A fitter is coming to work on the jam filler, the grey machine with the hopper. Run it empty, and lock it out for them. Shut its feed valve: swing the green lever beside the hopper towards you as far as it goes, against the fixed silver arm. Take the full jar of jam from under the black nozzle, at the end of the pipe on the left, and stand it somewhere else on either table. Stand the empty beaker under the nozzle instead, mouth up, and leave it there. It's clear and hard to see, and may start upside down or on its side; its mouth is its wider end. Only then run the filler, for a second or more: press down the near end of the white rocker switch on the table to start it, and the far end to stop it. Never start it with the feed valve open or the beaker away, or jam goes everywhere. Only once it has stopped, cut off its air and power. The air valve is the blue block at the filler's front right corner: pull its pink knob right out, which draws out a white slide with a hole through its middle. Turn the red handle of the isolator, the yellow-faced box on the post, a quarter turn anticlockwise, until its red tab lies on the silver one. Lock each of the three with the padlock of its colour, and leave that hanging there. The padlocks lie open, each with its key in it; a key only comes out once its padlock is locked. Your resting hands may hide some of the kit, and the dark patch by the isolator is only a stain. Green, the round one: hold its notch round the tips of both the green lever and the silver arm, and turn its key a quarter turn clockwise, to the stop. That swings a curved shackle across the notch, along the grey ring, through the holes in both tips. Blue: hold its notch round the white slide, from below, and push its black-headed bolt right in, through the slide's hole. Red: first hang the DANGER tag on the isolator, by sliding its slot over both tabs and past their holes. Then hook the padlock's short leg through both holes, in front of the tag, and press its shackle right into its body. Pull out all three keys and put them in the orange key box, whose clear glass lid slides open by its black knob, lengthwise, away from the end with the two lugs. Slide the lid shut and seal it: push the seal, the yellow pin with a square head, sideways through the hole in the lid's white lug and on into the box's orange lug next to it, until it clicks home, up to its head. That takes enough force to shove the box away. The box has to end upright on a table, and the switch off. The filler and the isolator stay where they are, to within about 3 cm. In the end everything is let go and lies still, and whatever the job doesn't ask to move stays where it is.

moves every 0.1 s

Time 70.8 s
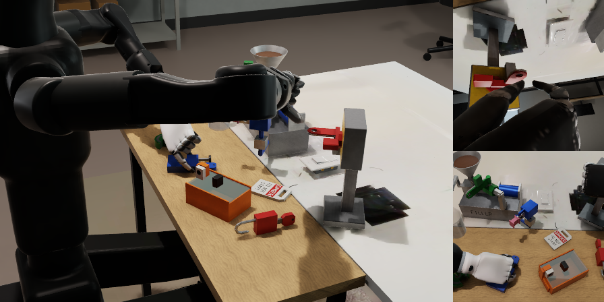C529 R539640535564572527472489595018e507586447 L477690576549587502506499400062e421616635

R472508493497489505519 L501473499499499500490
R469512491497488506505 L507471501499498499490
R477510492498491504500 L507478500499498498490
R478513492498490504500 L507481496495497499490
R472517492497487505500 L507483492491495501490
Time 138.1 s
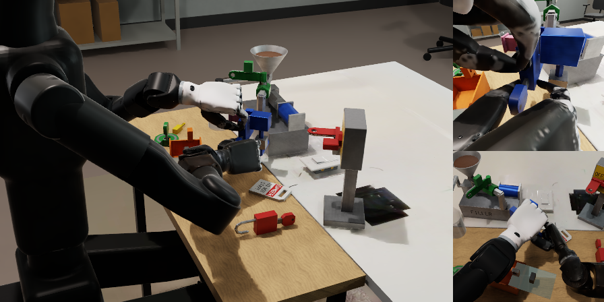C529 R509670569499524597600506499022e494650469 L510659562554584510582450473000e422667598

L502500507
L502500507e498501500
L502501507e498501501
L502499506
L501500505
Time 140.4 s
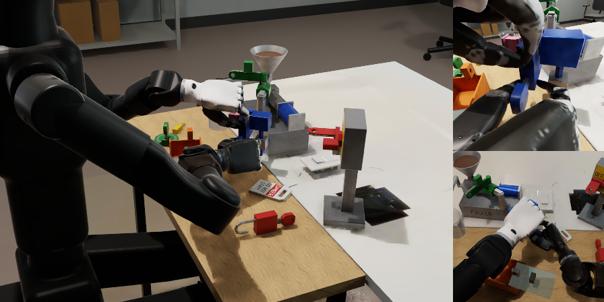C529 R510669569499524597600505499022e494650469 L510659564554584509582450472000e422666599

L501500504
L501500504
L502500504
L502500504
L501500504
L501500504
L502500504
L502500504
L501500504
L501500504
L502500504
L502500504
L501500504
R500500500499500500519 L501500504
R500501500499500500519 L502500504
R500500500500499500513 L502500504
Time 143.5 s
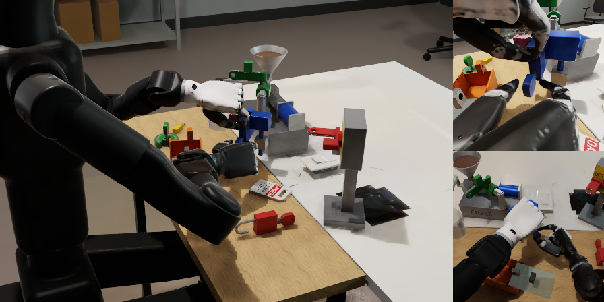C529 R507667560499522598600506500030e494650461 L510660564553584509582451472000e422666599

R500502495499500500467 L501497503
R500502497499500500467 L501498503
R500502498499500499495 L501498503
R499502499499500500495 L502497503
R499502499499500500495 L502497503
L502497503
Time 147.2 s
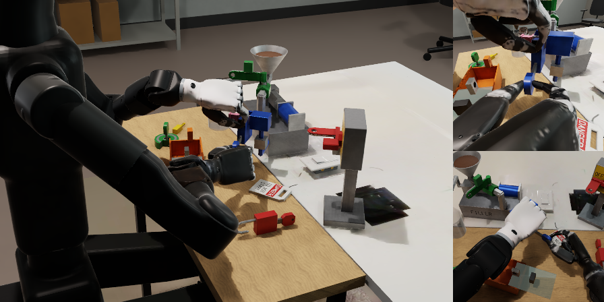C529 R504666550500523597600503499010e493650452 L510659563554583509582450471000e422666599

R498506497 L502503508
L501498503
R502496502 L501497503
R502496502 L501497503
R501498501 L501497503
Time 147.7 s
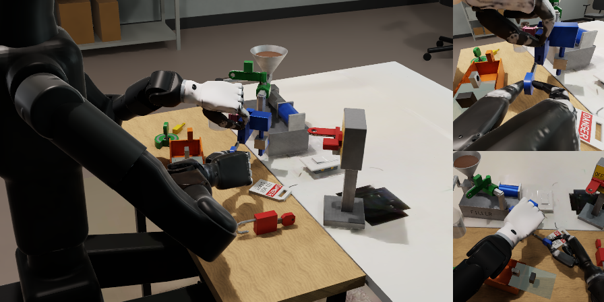C529 R503667549499524597600505500010e492650451 L510660564553584510582451472000e422666599

L501498503
L501497503
L501497503
L501497503
L501497503
L501498503
L498494497
L494489492
L490478492
L487469492499501497500
L488471493501504496540
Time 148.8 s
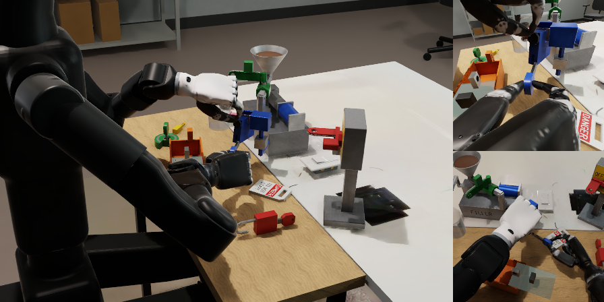C529 R503667549499524597600505499010e492650451 L506654566552584514584452475007e423665600

L489480492504507497540
L487491495508511500534
L486495498512513500517
L485497503514514499508
L483499502515515500500
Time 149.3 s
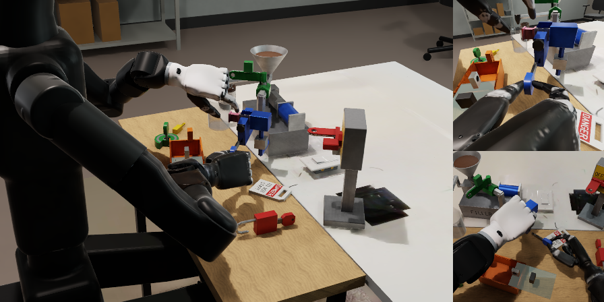C529 R503667549499524597600505499010e492650451 L500652570553582521580460455045e420658611

L481501504515515500500
L480501503515516500500
L479504504515515501500e487467536
L479504505515515501500e487462537
R496494496499498500495 L477505507516515502500
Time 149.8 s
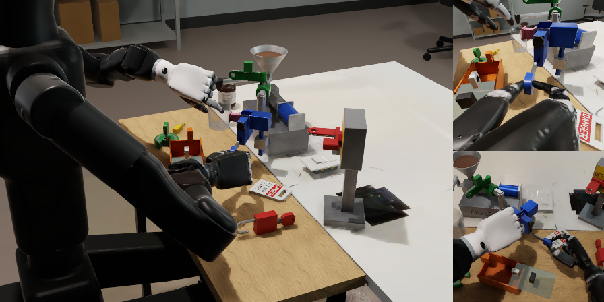C529 R503667549499524597600505500010e493650451 L491653577557576532569477431045e412645627

R491489491498497500495 L476507507516515502500
R481488492495492501495 L474510505515515503500
R475489496493487501495 L474511506515515503500e483464523
R473487501492484500495 L474510507515515503500e483460522
R474486503490483499495 L473510509515514503500
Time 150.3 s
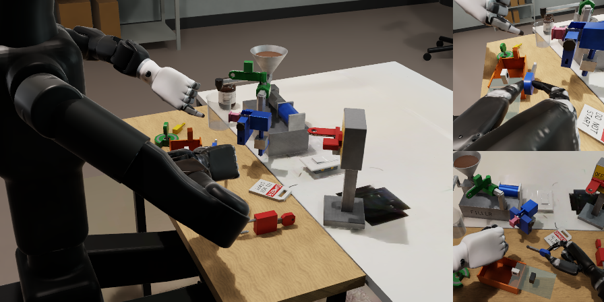C529 R491663547480533592598511518010e498640450 L480658585562568540553501415045e402630638

R477484508490483498495 L473512508515514503500
R479483512490482497495 L471515506514515504500e484472511
R482484516489483495495e525441538 L471516506514515505500e485470510
R485485519488484494495e520439544 L472515508514514505500
R486484525488484493495 L474514507514514505500
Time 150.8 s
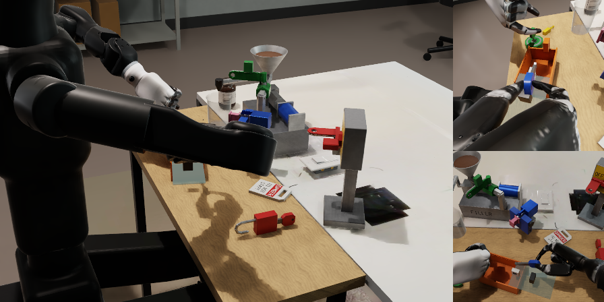C529 R481660552457552574590517541010e509615464 L469663593568558544534528410045e394618643

R487486527488484492495 L473516505514514506500e494472505
R488490529487485491495 L475515505514514506500
R490493530486486490495 L476514505513514506500
R492495533487487488495 L477514505513514506500
R493498534487488487495 L477515505514514506500
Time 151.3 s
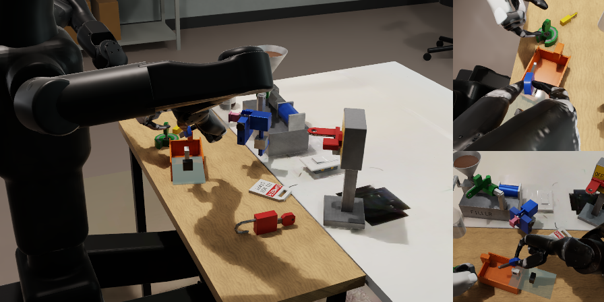C529 R476659565450572548581520555010e507592489 L459670600574550545514554417045e391606644

R494504532487489486495e470456564 L479515503514514506500
R495508531489491485495e466464561 L480516502513514506500
R496514525492493488495 L483514501511513506500
R496520519495495491495 L485513500509511506500e520484496
R497525509497497496495 L491508496505507505500e519487496
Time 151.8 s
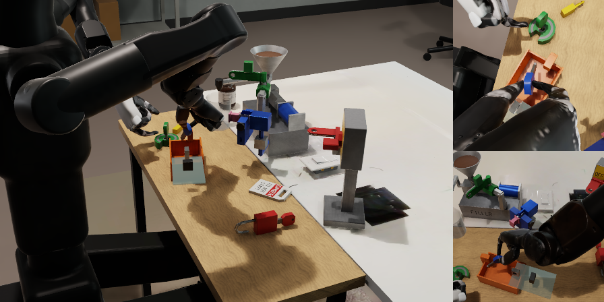C529 R475665577460586532578513561010e496583511 L452676605578545543497571430046e396597644

R498525502e489508520 L495503493501504503500
R499523499e489504518 L497502491499503502500
R499517499 L495504491498502503500e514492497
R499511501 L495503492498502503500e517490496
R500510500 L496502493499502503500
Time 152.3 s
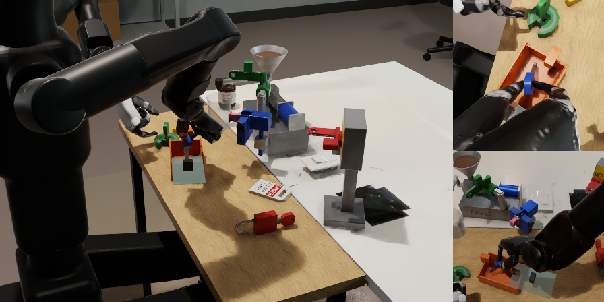C529 R475673577460586531578515561010e493586517 L452676604579545542496572430046e401594643

R501510499e488499514 L497502495
R501510500e486496516 L497502497
R501508500499499497495 L498502498e517488494
R500506502 Le519486494
R500505501
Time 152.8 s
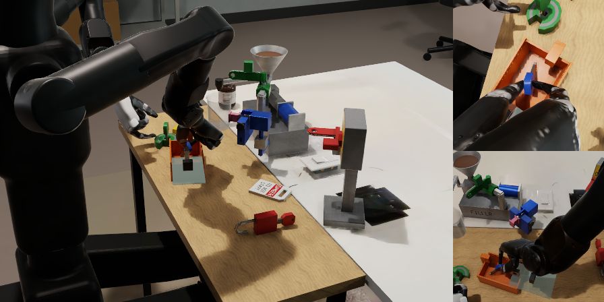C529 R475677577460586530578515561010e490587521 L452676603578547540494571430046e405592641

R501503500500501499525
R501502499500501499525e496499504
R501502499500500499513
R501501499500499499505
hold
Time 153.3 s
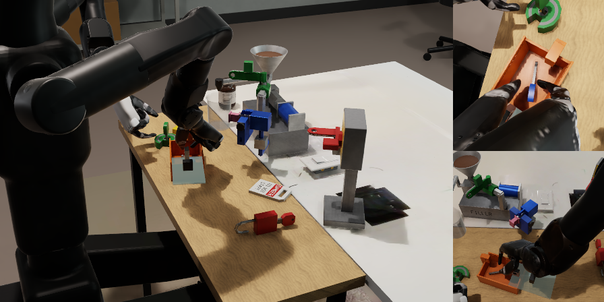C529 R474678576460586531578515561024e489587522 L452676603578547541494571430046e405591641

hold
hold
hold
hold
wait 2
R500490500 L507504503
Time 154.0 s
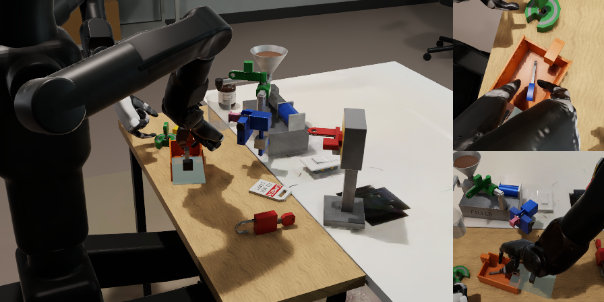C529 R475678576460587531578514561024e489586521 L452677603578547541494571430046e406591641

R500481499 L514508506
R501484500 L510507504
R502484501 L507505502
R500485500 L505505502
R500485500e493482500 L505505502
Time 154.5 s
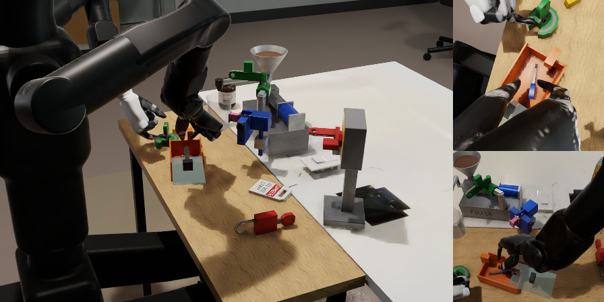C529 R475671577461586531578513561024e488580521 L457679606579546541495571430046e409591640

R501490499e493487502 L503504501e506498498
R500492499 L503504500e507498498
R499493499 L503504502
R499492499 L505503503
R500492499 L504504502
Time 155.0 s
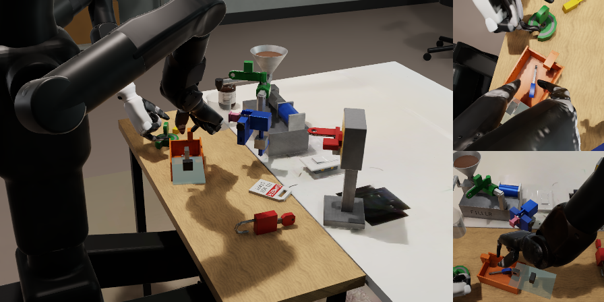C529 R475667576461587531578513561024e486575521 L459681607578546541495571430046e411592640

R500493499 L502503500499501500460
R500493500 L500501499499501501460
R499495500 L499501499500501501474
R499498499 L499500499500501500474
L499501499500500500474
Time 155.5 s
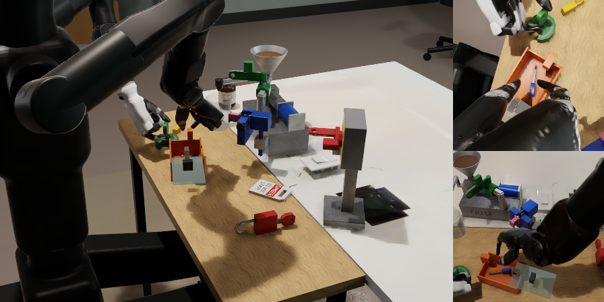C529 R475665576462587531578513561024e486573520 L460681607578547541495571429032e411592640

hold
hold
hold
R498498495500498505540 L499487500
R496496491500495508540 L499474501
R497491488502493511531 L503470502500497499490
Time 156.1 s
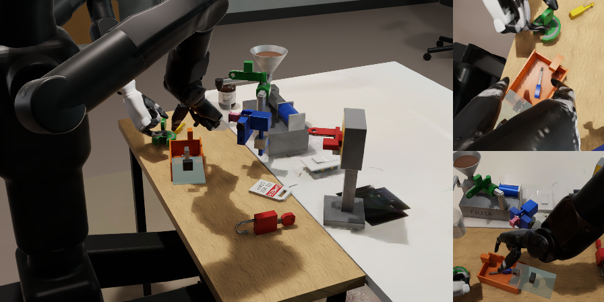C529 R473663575453583529573518566064e488572516 L458676606577549541494570429032e410588639

R497489486503491513516 L509472504501494498490
R499489485503490514508 L513476503501489498490
R502491486503490514500e527513464 L516478503501485498490
R503492487505490513500e528520463 L518478502501484498490
R502492487507489513500 L518477502501483498490e523479484
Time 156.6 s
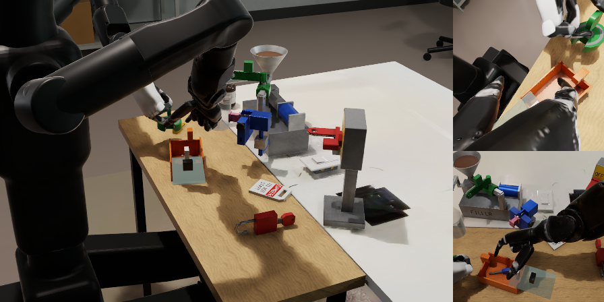C529 R470657568429568519550529582074e499576502 L463667610563549560513570430032e412581637

R502494485507489512500 L519476503501483497490e525476482
R503494484507488511500 L521475503502483497490
R503494481507488510500e520533464 L521476504502482497490
R504495480508488509500e519536461 L521476503501482497490
R506494475510489508500 L521476503501482497490
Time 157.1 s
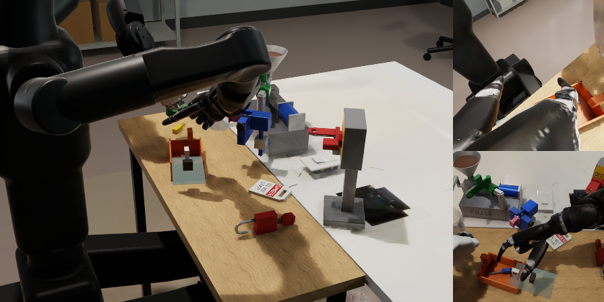C529 R469652560415553507522522595074e507588487 L469658612538548579536571439032e422572629

R507495471510489506500 L521475504501483497490
R506492467510489502500e511538450 L520477504501484497490e515480480
R508491465511491500500 L519478504501484497490e514481480
R508496472508496501500 L515482503502489498490
R508498471507497498500e499528458 L513484503502490498490
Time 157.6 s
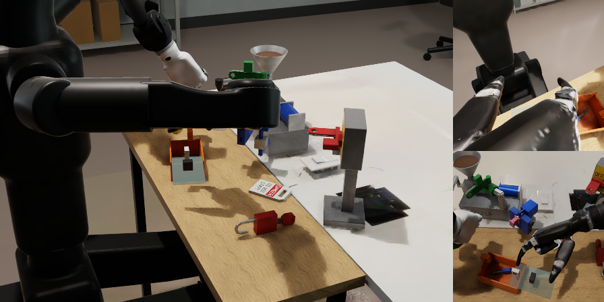C529 R471647545415553499502505600074e511602467 L476650614516548586551571451032e428565621

R508496466507496494500 L512484503501487499490
R509494466507497494500 L513484503501488498490
R514497466505499491500e492516456 L515481504501487498490
R514498465505500488500e490510456 L514481505501484499490
R511500474503501491500 L514484503502489499490
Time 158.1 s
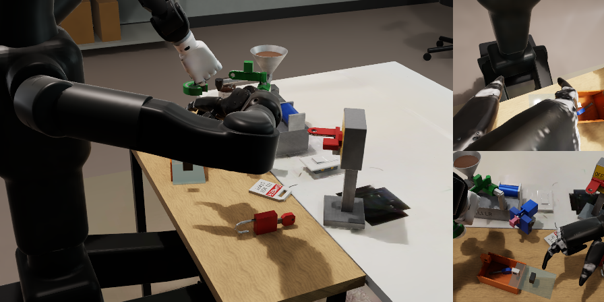C529 R475644530425567501495494600074e508608449 L481643616493548588562571466032e433562616

R514502479501503489500 L514483502501488499490
R518504479501503483500 L513481504501483499490
R521504482500505481500e492498475 L516480505502485498490
R524506487498507482500e492501479 L515483503501488499490
R521512492497507484500 L518489500500491500490
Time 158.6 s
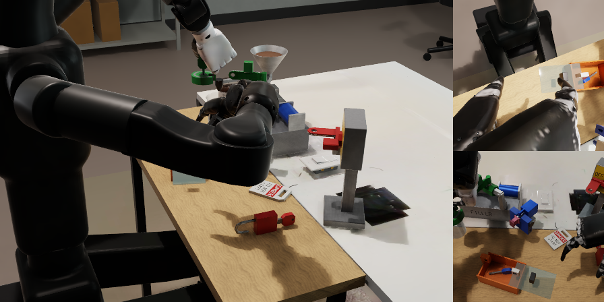C529 R485646523449586505501494600074e505606439 L486636618472548583568571482032e437560609

R520516496495507484500 L524493498501495499490
R519517502494507484500 L516497497
R519517506494507484500 L505500498e505498491
R519518511494507484500 Le502496493
R518519514494506485500
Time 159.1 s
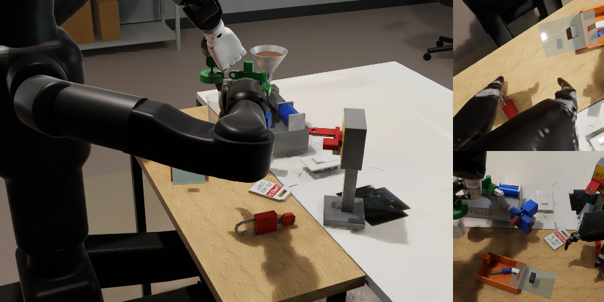C529 R497655525477597502516502599074e506605441 L491636618470547583569571485032e441561605

R517521518494506485500 L501497499
R518522520494507486500 L501498499
R507514515496503492500
R507514516496504493500e504515523
R517518518495507489500e503520529
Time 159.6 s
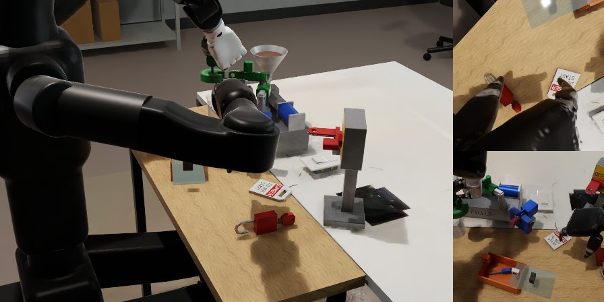C529 R506663531499600493529507595074e509609452 L491635618470547583569571485032e441560605

R510517517497505493500
R506520518496505494500 Le501496494
R514523520495508490500 Le501495493
R509519519495506493500e497526529
R505519520496504495500e494533528
